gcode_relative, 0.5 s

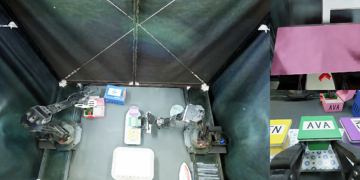R 94 -19 59, 1 98 -20, 100 -1 -1, 44. L 188 334 43, 0 0 -100, 3 -100 0, 25. Camera -220 6 1255, 43 -1 -90, 2 -100 2

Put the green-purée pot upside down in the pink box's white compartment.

T1 G91 G1 X-4.3 Y6.9 Z46.3 A0.7 B6.3 C-0.3 S28.2
T2 G91 G1 X-28.2 Y-35.7 Z39.9 A4.3 B-4.8 C-9.3 S55.8
